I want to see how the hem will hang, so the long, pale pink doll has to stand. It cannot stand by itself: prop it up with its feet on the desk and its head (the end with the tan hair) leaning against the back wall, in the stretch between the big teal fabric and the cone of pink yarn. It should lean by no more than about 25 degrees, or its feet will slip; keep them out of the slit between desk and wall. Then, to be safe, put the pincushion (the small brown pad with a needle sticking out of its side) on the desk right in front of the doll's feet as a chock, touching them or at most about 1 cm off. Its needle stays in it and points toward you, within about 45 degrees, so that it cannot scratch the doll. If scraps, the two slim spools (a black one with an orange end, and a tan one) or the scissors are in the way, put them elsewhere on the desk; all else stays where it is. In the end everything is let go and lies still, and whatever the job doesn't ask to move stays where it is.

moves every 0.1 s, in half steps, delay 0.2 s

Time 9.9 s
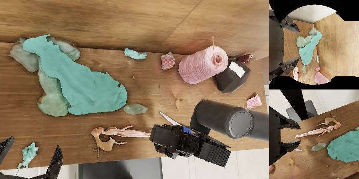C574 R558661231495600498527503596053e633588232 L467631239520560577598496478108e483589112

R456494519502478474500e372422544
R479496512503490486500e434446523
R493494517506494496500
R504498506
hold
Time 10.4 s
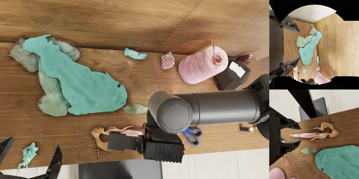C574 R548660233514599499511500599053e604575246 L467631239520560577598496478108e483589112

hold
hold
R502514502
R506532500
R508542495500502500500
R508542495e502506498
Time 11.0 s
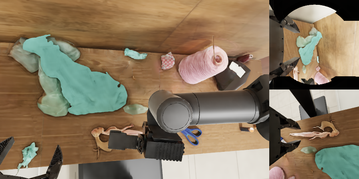C574 R549663234514599499510499599053e604576246 L467631239520560577598496478108e483589112

R506536495e500494502
R506526502
R504522498
R502520496
R500514498e496486506
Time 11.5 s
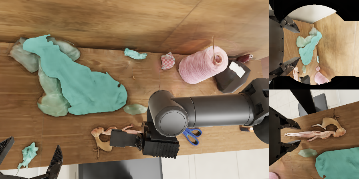C574 R551672233514599499511499599053e604578245 L467631239520560577598496478108e483589112

R500510498e493476509
R502500506
hold
hold
hold
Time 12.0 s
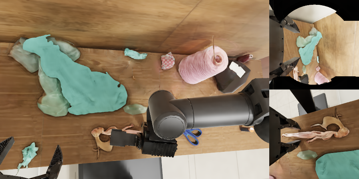C574 R551674233514599499512499599053e604577245 L467631239520560577598496478108e483589112

hold
R498500498500500500460
R500500498500500500460
R500500500500500500460
R500500502500500500474
R502500502500500500481
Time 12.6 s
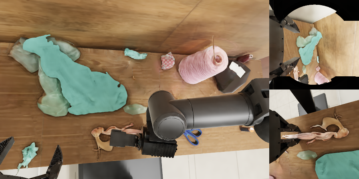C574 R551673233514599499511500599019e604577245 L467631239520560577598496478108e483589112

R502502502500500500482
R502502502500502500483
R502502502500502500483
R502478506502502502490
R503456508502502504490
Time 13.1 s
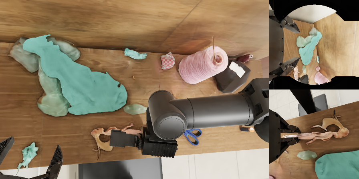C574 R550673232514599498511500599018e606576246 L467631239520560577598496478108e483589112

R503434534507512517486
R502422552512522527488
R506438577517536535489e625476492
R503458587521546542489e633502469
R509470593521550544490
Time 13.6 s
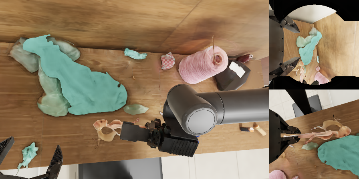C574 R551658245493599509531494595011e624572244 L467631239520560577598496478108e483589112

R509476585519548544490
R511478587519548542490
R511480587519548542490
R513484589521548544490
R515488589523548542490e550550424
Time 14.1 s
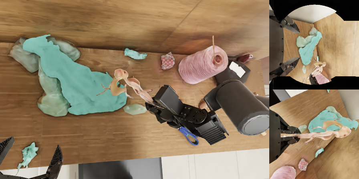C574 R552652268467588535568496574011e648577232 L467631239520560577598496478108e483589112

R515496587525546540490e530560428
R511504587527544542490
R515514582527540534490
R518520576528536528490
R507520559522526522490
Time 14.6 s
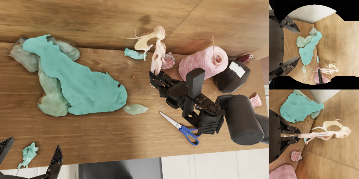C574 R555648295460558571590511542011e655588218 L467631239520560577598496478108e483589112

R507522543517520513490
R504512522509510507490e479532482
R502508504e493516485
R504504500
hold
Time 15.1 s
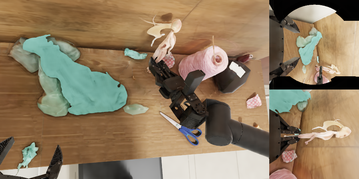C574 R556650304465543583594516531011e650598213 L467631239520560577598496478108e483589112

hold
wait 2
R497512514
R494522526
R496522524
R499514518
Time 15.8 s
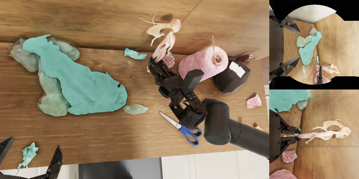C574 R555653306465544583594517531011e648599212 L467631239520560577598496478108e483589112

R501508512
R502506506
R504506502
R504506502
R504506502
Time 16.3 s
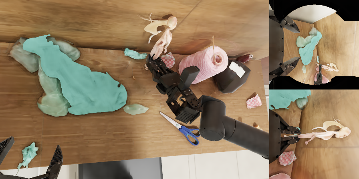C574 R554655309465543583594517531011e646601213 L467631239520560577598496478108e483589112

R504506500
R504506500
R504506500
R504506500
R504506500
R504504500498500498540
R502504500500500500540
R502500498500500500540
R500498496500500500540
R508488475500500500540
R515478457500500500530
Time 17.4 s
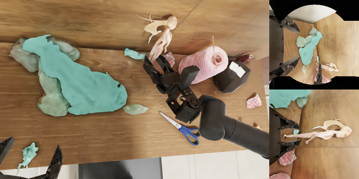C574 R555655309465543583594516531058e648600212 L467631239520560577598496478108e483589112

R534474430498498500516
R545470413498496498505
R568488405497492492500
R578504406495488490500e582444434
R591516411493484487500e580432430
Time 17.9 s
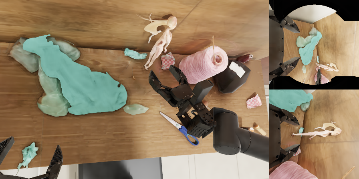C574 R565650292464545582593514533088e660592205 L467631239520560577598496478108e483589112

R593518415491482485500
R602518424487476483500
R604518430483470483500
R615518443480466478500
R616516451480460476500
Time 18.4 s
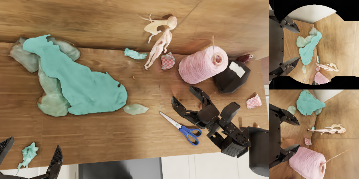C574 R589654272455557569586507551088e677571191 L467631239520560577598496478108e483589112

R621510464482456472500
R627514468482454468500
R616510479484458471500
R603510486486462471500
R577506492492470477500
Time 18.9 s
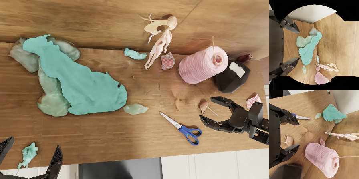C574 R617660259449579534559503581088e683549185 L467631239520560577598496478108e483589112

R558502497495476484500
R530502498497488492500
R512498503
hold
hold
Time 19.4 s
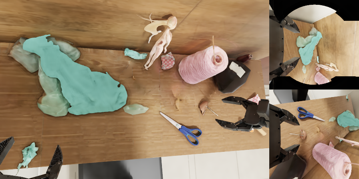C574 R630662257455587521544501590088e683547184 L467631239520560577598496478108e483589112

R498498502
R498498502
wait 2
R490512503
R481526507
R477536508
R479540506
R484538505
R486534503
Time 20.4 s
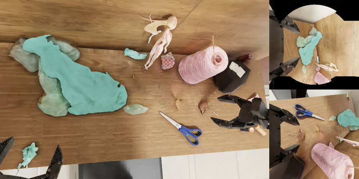C574 R626667259455587522544500590088e683552186 L467631239520560577598496478108e483589112

R490528501
R492522499
R496516500
R498512498
R500508498
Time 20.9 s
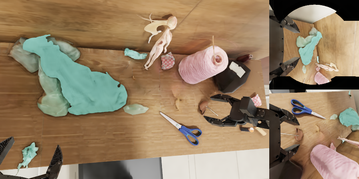C574 R623672260455586522544501590088e682557189 L467631239520560577598496478108e483589112

R502506496
R502506498
R502504498
R500504496
R500504496
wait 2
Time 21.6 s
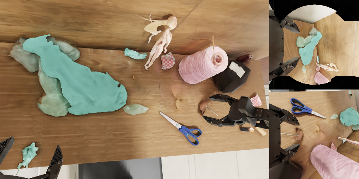C574 R623673260455587522544501590088e681558189 L467631239520560577598496478108e483589112

hold
R500500500502500500460
R500500500502500500460
R500500498500500500460
R502500500500500498460
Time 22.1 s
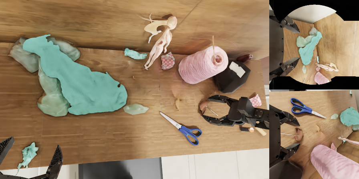C574 R623673260455586522544500590062e681558189 L467631239520560577598496478108e483589112

R504502500500500498460
R504502500500500498460
R504502500500500500460
R494476504500504500490
R483452507500508500490
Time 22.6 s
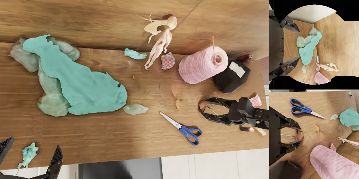C574 R622673260455586522544500590056e681558189 L467631239520560577598496478108e483589112

R438450525503528510460
R404462542507550517466
R380482541505554514480
R500500500500500500491
R500500500500500500500
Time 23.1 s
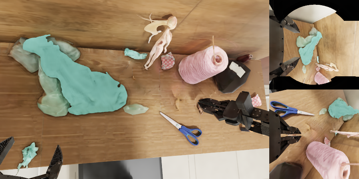C574 R608666266460583538571502570000e681558190 L467631239520560577598496478108e483589112

R521506516500522494500
R464494501500504506500
R498496504
R500496504
R498496504
